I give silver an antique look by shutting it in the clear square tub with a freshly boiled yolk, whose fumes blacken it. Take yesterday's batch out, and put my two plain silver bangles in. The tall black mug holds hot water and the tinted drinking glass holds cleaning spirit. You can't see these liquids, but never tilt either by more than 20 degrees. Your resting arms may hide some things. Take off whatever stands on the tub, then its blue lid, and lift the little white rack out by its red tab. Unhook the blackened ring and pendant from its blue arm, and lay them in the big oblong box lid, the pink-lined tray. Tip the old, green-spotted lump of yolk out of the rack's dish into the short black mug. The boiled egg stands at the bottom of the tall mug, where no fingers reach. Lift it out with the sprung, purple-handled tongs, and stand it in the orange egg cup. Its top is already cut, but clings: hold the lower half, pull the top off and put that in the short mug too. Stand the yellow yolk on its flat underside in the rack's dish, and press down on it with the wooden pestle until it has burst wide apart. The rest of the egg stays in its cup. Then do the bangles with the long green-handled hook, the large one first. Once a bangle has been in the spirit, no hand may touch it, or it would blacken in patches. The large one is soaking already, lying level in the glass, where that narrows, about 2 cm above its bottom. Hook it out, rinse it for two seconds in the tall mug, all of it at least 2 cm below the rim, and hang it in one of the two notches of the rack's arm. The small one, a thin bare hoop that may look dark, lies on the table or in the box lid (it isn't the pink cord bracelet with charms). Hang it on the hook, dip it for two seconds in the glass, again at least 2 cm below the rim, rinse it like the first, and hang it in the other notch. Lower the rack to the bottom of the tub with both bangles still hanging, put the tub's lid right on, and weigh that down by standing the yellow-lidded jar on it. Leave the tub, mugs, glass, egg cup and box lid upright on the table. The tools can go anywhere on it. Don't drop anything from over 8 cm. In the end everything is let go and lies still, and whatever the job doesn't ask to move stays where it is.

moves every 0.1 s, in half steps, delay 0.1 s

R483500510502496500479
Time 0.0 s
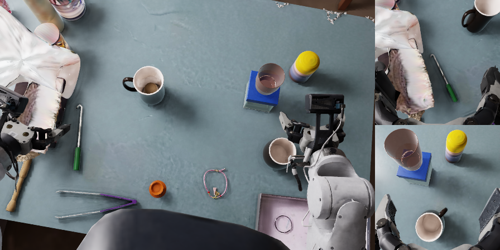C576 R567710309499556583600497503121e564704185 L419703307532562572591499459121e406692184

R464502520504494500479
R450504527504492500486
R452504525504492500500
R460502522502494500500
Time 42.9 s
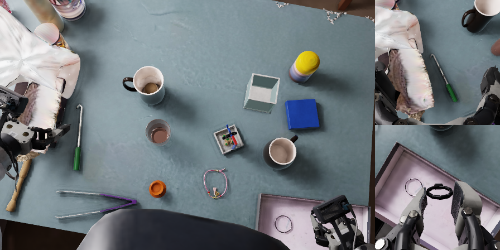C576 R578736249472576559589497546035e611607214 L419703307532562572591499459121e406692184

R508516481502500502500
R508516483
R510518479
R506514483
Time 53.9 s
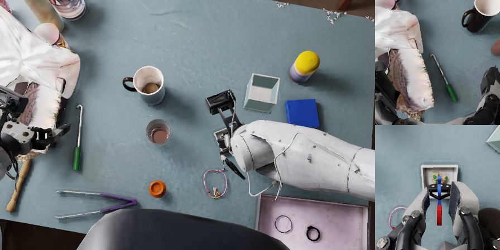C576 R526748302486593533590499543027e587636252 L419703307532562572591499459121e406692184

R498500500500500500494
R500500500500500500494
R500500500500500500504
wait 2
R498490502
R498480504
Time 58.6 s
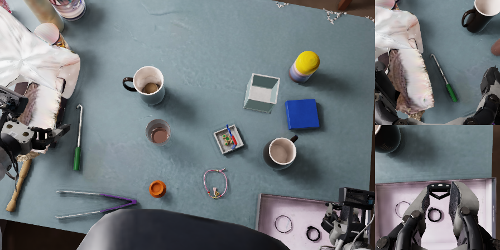C576 R590735252506575566600499493027e610610221 L419703307532562572591499459121e406692184

R528518457500486498500
R521514466500490498500
R517512472500490498500
R514510476500492500500
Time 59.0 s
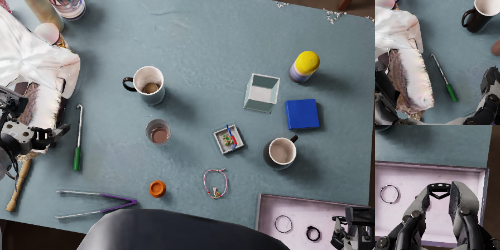C576 R594738246501575566600497501027e610612222 L419703307532562572591499459121e406692184

R512508481500494500500
R510508483500496500500
R509506485500496500500
R509506485500496500500
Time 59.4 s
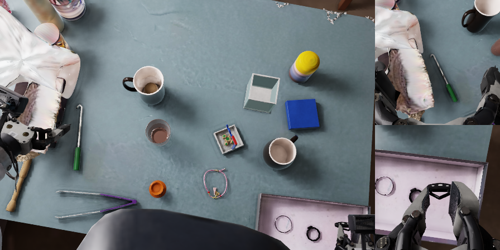C576 R596739242498575567600497506027e610614222 L419703307532562572591499459121e406692184

R509506485500494500500
R509506487
R505502491
R502500496
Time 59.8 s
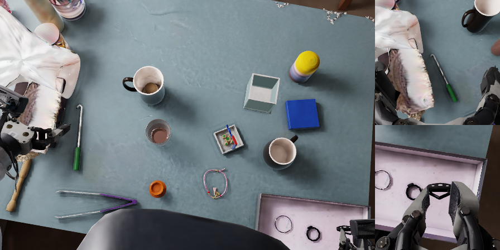C576 R597740240496574567600497509027e611616222 L419703307532562572591499459121e406692184

hold
hold
R500516498
R500534500
R502542500
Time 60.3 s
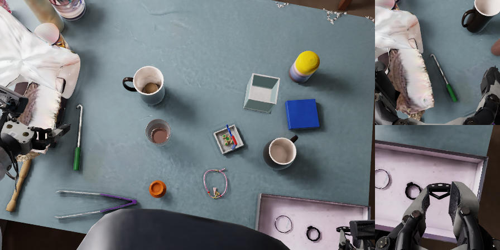C576 R597743240496575567600497509027e612618221 L419703307532562572591499459121e406692184

R500536500
R500530500
R500522500
R502518500
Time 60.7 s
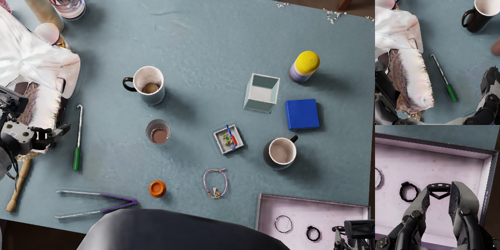C576 R597749240496574567600498509027e614624219 L419703307532562572591499459121e406692184

R500516502
R500516502
R500514502
R502516500
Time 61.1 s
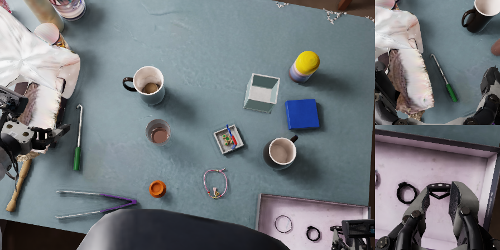C576 R597752240496575567600498509027e615627217 L419703307532562572591499459121e406692184

R502516500
R502510500
hold
hold
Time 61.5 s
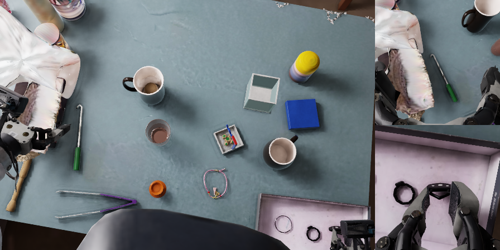C576 R597754240496575567600498509027e616629216 L419703307532562572591499459121e406692184

hold
hold
R500500500502500500521
R500500500502500500521
R500500500500500500515
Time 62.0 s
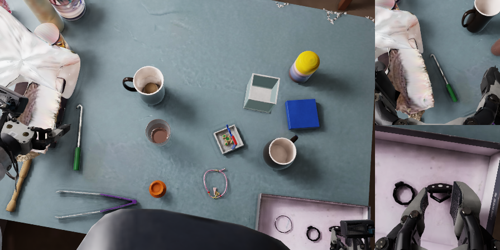C576 R597754240496574567600497509044e616629216 L419703307532562572591499459121e406692184

hold
hold
hold
R488476501502498500483
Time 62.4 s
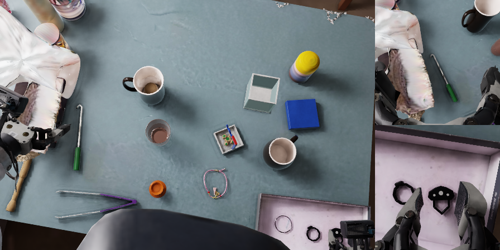C576 R597754240496574567600497509047e616628216 L419703307532562572591499459121e406692184

R478454500502498500483
R454460507504494502488
R437474514506492501500
R425480518506492503500
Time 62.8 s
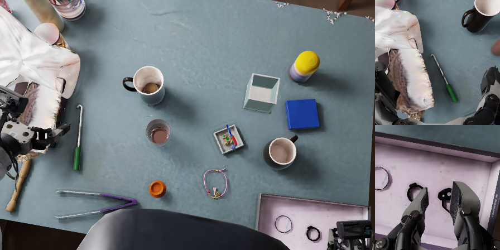C576 R590747241494572569599496513030e615625218 L419703307532562572591499459121e406692184

R451488511504496504500
R453488517504494504500
R444486526504492502500
R429484533506492503500
